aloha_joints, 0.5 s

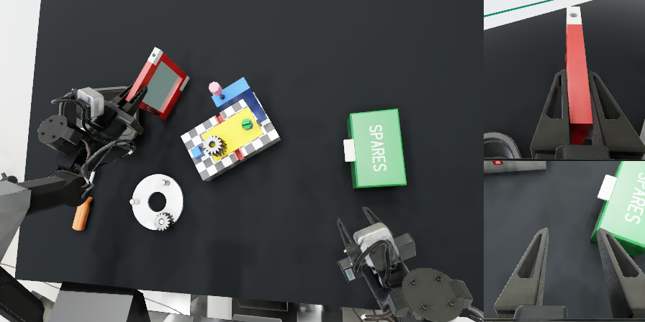R joints 12 47 -22 -14 8 -13, 265 -259 176, 73 36 -58, 43 -90 -1, 39. L joints -16 105 -56 -59 -14 10, 521 163 145, 84 -48 -24, -49 -87 0, 14. Camera 299 -196 730, 11 22 -97, 2 -97 -22
[-0.276, 1.827, -0.975, -1.030, -0.237, 0.167, 0.15, 0.214, 0.815, -0.378, -0.246, 0.144, -0.220, 0.42]

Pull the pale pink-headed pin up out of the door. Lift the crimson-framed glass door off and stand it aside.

[-0.269, 1.830, -0.976, -1.032, -0.254, 0.166, 0.51, 0.211, 0.815, -0.377, -0.249, 0.144, -0.220, 0.43]
